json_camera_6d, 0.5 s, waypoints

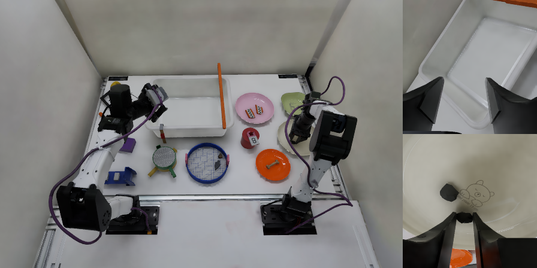R 437 27 1079, 5 43 90, 93 32 -20, 22. L -153 -122 876, 66 -42 62, 56 83 -3, 57. Camera 959, 0 -52 -85
{"right": {"position": [0.437, 0.027, 1.079], "rotation": [0.371, -0.847, 0.380, 0.928, 0.318, -0.196], "gripper": 0.022}, "left": {"position": [-0.153, -0.122, 0.876], "rotation": [0.507, -0.363, -0.782, 0.555, 0.831, -0.027], "gripper": 0.057}}

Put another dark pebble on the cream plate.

{"right": {"position": [0.438, 0.025, 1.078], "rotation": [0.371, -0.850, 0.375, 0.928, 0.318, -0.196], "gripper": 0.000}, "left": {"position": [-0.153, -0.122, 0.876], "rotation": [0.507, -0.363, -0.782, 0.555, 0.831, -0.027], "gripper": 0.057}}
